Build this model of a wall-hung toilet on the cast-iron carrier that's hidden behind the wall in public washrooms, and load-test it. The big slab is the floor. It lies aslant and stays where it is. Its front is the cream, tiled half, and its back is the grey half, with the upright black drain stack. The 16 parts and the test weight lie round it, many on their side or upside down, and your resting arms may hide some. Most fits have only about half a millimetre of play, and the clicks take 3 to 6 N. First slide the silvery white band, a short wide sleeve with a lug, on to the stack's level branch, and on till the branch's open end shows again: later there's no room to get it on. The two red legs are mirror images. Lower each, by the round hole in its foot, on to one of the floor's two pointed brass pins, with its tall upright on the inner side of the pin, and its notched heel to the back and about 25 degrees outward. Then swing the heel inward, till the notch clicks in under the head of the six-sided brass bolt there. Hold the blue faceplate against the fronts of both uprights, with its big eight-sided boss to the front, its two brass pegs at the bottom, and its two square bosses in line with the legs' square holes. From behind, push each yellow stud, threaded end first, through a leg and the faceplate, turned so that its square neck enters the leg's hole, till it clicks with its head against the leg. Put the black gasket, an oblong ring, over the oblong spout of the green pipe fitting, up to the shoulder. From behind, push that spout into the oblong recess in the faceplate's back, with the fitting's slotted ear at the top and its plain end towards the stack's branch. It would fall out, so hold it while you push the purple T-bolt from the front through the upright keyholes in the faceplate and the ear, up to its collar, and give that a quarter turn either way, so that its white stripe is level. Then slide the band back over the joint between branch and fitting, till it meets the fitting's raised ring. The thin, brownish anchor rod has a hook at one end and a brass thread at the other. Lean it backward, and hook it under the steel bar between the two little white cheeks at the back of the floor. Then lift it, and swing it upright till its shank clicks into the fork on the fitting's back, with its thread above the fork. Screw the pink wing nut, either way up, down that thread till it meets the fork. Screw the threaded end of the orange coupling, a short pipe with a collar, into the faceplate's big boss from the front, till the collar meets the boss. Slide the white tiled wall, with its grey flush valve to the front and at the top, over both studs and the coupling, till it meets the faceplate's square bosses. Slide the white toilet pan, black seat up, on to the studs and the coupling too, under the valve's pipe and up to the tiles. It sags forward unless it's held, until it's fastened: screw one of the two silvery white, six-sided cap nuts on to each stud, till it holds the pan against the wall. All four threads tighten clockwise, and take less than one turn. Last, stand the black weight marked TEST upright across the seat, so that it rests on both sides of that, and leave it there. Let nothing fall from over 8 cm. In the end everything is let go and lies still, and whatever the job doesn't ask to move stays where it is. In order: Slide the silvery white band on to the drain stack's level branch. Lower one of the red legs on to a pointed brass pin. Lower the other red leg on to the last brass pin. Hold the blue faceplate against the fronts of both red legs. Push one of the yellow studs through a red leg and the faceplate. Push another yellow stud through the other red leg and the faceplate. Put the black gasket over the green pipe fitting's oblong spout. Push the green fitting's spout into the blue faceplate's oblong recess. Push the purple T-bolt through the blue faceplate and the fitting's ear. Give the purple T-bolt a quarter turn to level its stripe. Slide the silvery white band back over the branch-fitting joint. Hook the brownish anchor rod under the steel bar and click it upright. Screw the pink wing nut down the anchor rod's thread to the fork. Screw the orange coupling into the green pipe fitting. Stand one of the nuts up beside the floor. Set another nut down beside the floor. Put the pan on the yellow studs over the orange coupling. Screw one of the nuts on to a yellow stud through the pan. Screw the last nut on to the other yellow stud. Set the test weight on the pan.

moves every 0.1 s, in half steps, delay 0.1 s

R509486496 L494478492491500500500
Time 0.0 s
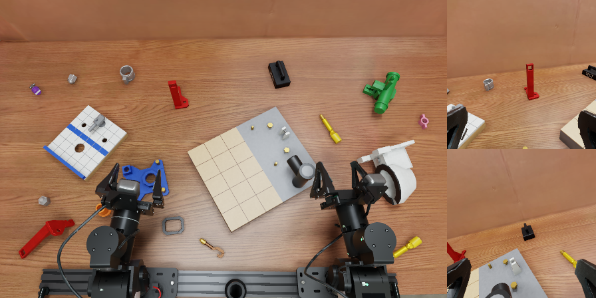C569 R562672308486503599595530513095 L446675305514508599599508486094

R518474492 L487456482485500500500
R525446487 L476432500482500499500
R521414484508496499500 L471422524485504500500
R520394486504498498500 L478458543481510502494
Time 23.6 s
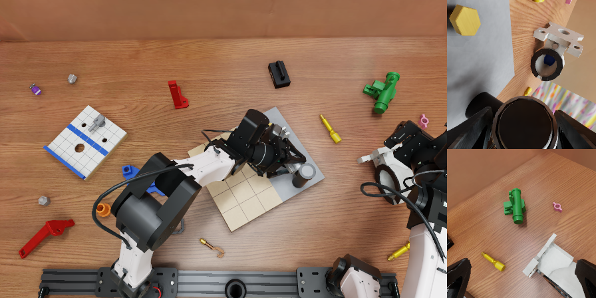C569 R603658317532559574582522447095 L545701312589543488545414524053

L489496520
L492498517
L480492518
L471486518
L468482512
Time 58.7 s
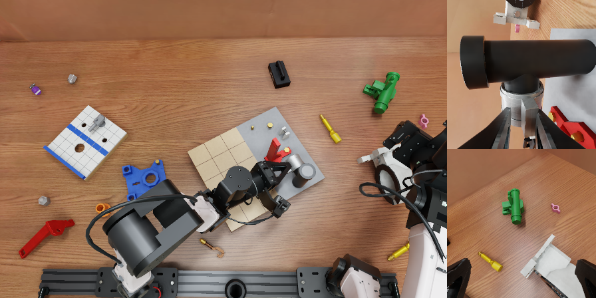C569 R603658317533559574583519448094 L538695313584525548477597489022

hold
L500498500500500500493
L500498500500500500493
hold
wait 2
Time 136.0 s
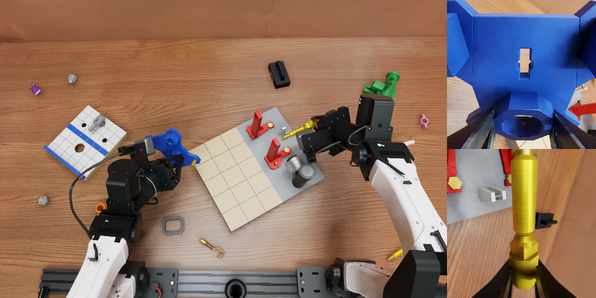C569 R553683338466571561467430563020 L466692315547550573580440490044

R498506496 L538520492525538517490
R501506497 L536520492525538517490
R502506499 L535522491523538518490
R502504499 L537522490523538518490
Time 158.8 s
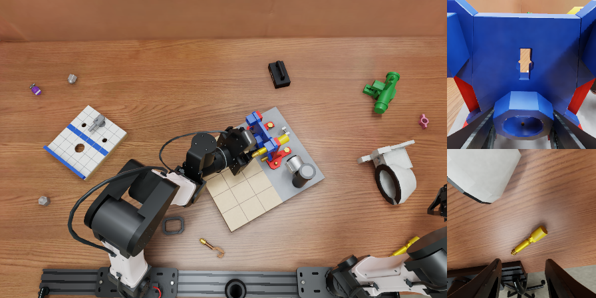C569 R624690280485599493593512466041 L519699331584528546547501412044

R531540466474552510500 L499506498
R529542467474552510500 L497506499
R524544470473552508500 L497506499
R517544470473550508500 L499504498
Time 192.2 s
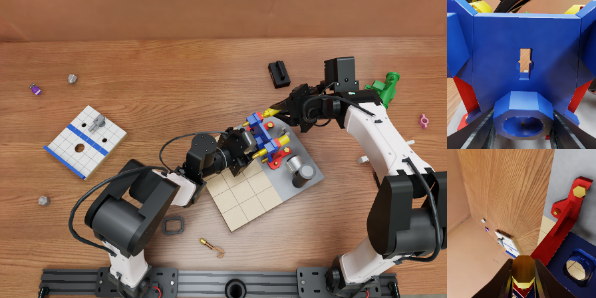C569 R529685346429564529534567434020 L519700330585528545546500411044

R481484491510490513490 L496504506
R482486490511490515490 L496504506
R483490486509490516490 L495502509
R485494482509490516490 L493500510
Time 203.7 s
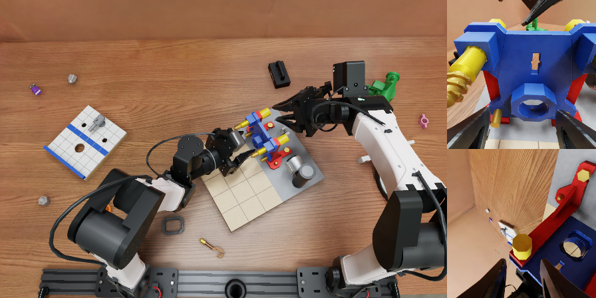C569 R530680342425560529533571438032 L511696330583527549550502414056

L483508466495508502500
L483508466496508502500
L483508468496506502500
L483510468496506502500
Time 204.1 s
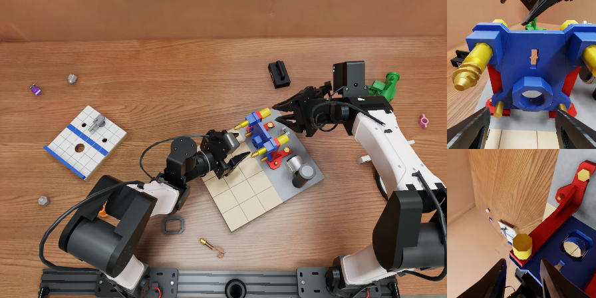C569 R530680342425560529533571438032 L508695328583527548550502413056

L487508471496506500500
L492512473494506501500
L496514476494506501500
L498514477495506502500
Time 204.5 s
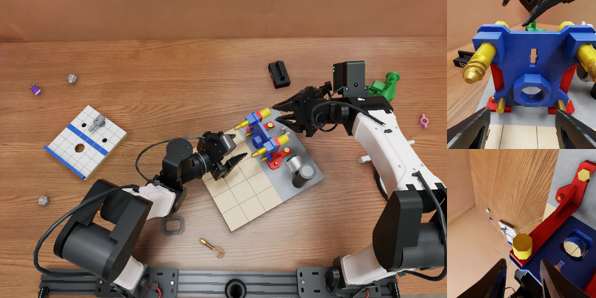C569 R530680342425560529533571438032 L506694327583526549550502413056

L498514477495506502500
L498514477495506502500
L499510483496506500500
L500508489
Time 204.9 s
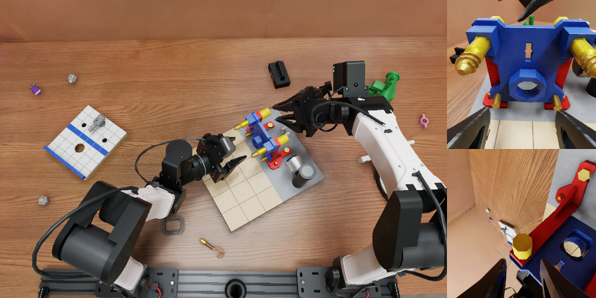C569 R530680342425560529533571438032 L506695325584528547549501413056

L499504494
hold
hold
hold
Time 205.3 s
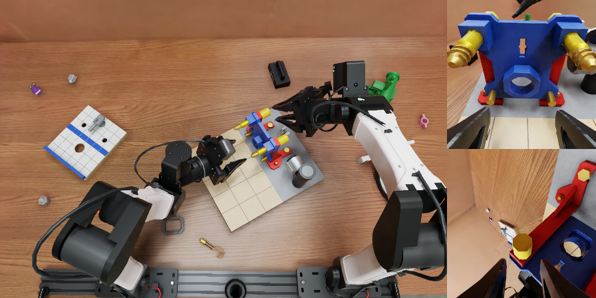C569 R530680342425560529533571438032 L506696324585528545547500412056

hold
R510484498498498490500 L492488497499500507500
R519468498495496480500 L486478493497502512500
R538458507498494466500 L483458492502504514500
R554462517502490455500 L485444496508506514500
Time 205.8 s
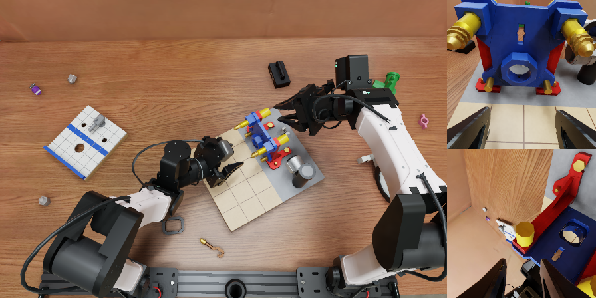C569 R531674340427564525537567435032 L503697321583537543547496412056

R571484527500488447500 L485438500511508515500
R584508535496486443500 L485436500512510517500
R594528539495486441505 L481438497512512517500
R599536543495484441505 L482440495513512518500
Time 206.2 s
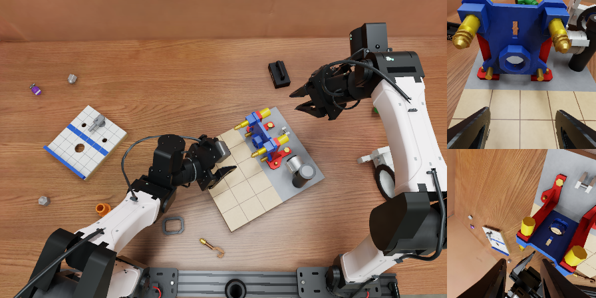C569 R539665342439577521551558436032 L499693318580546539545497411056

R578538533496486453500 L489448500514510511500
R579544534500488456500 L487450499515510513500
R583546533502488455500 L479456492508510518500
R573544526500490461500 L482456495511508515500
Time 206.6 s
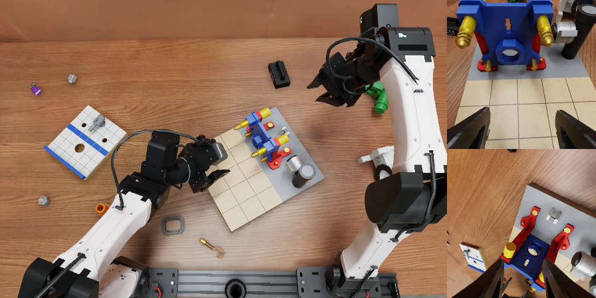C569 R552664349459589520567545440037 L494689313576557533541499409056

R576548527505492458506 L475452494515510518505
R581552529512494455506 L466460483507510525500
R591558531517496451505 L452464471507512534500
R595562516512500449500 L447464471510514537500
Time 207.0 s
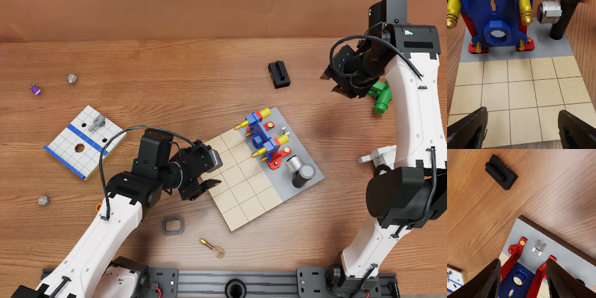C569 R563667357474592531575539447042 L489687306570567525536498407061

R570542499504500461500 L463470491516512526500
R570538499498500461500 L464478492516512526500
R576544507494502459500 L459488481508512532500
R577548509493502459500 L458488480507510530500
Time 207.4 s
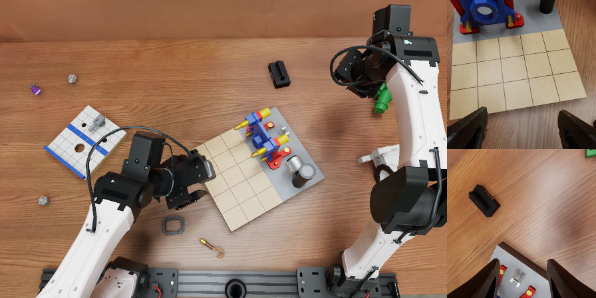C569 R573670361491592539581530450044 L482685299560577519530500404061

R581564509481504458506 L457490482510512533500
R585580514474504457506 L454498475507514534500
R580580517471504460500 L460500479506512532500
R582576516470502459500 L459506481507514534500
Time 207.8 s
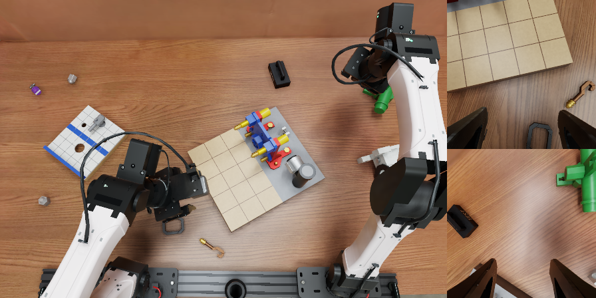C569 R583674364507593537584514448049 L475687292548587513523501403061

R585566519471502456500 L454512477504514538500
R572558514474500461500 L461510482504512533500
R574568508468500459500 L462522480503514536500
R578570507466500458500 L459536472498514540500
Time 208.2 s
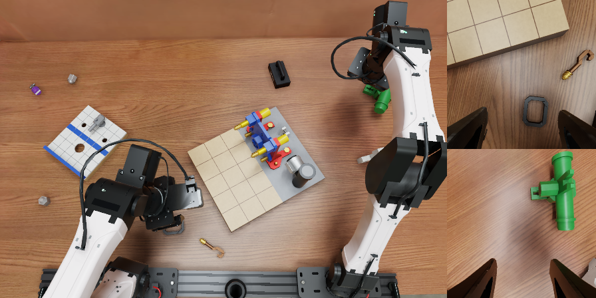C569 R593681368523593528585495447049 L469689287535593510518503402061

R566562505471500465500 L464534474496512535500
R556560499468500468500 L468542477494510536500
R549552496467498471500 L472544482495510533500
R544548500470498472500 L472550482493508534500
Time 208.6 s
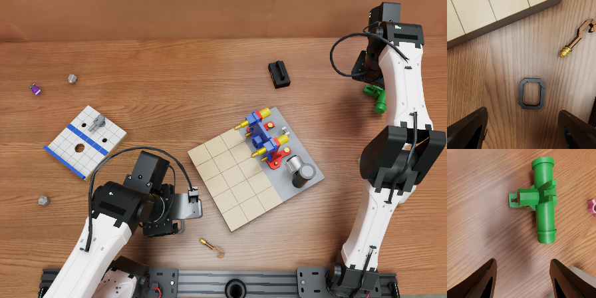C569 R601686370535592517583478449049 L465694283521598506511504401061

R536548497472498477500 L478538490495504528500
R532548494475498478500 L482532495495502524500
R531546495480498480500 L487528499496502521500
R528546494480498480500 L488528499496502520500
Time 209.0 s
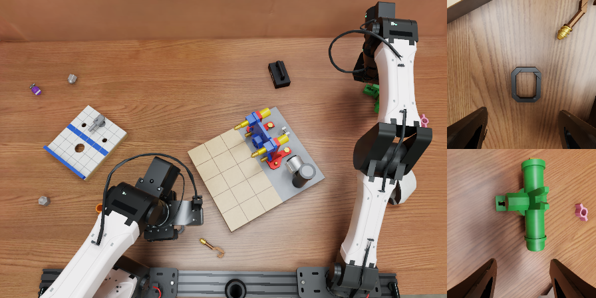C569 R604689371542590510581467452049 L462700281510599502506502400061

R527546492478498481500 L490526498497502517500
R525548491479498483500 L490524498498500516500
R525548491479498483500 L490522498498500516500
R525546491479498483500 L490522498497500517500
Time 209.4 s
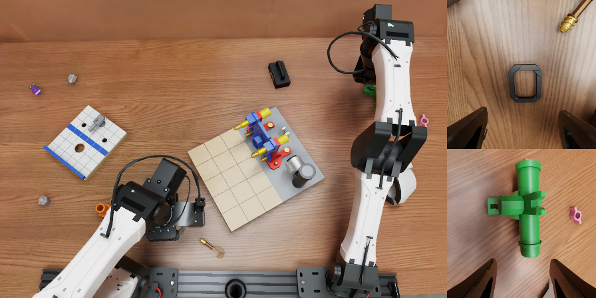C569 R607692371547588507580461454049 L462703281504600501505501400061

R522544490482498484500 L490518498498500514500
R517540490483498488500 L492512497499500512500
R514536487484498490500 L493508499500500509500
R510534484482500490500 L496506500499500507500
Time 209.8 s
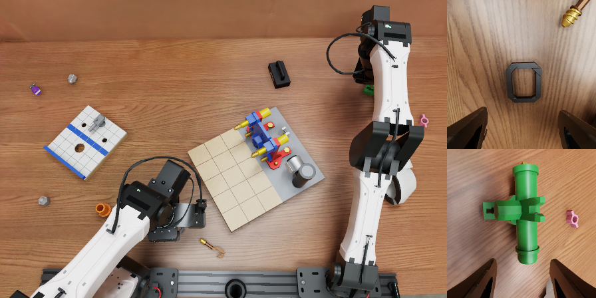C569 R608693372549587506579458455049 L461705281501600500504500400061

R510536484483500492500 L496506500499500507500
R509534487485500491500 L496506500499500507500
R507532492489500494500 L496504500
R505526491489500496500
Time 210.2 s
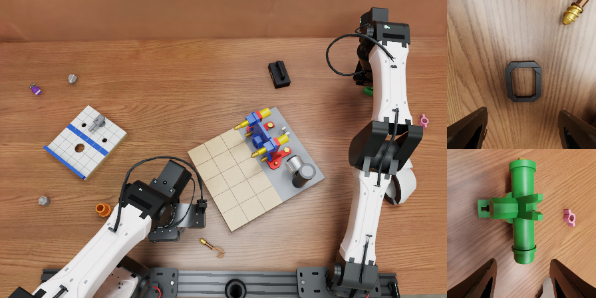C569 R609694371552586503578455457049 L461706281499600499504499400061

R501522493492500497500
R500512496
hold
hold
